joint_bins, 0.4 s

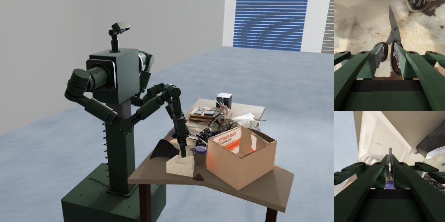R joints 151 -97 55 68 26 -115 8, 527 -264 78, 15 1 -99, -53 85 -7, 3. L joints -77 -113 149 -116 42 93 -20, 423 126 23, 55 -16 -82, -28 -96 0, 27. Camera 949 -1674 859, -32 88 -34, 94 34 0

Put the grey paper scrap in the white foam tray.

124 128 126 127 127 133 128 0 128 128 128 128 128 128 128 49
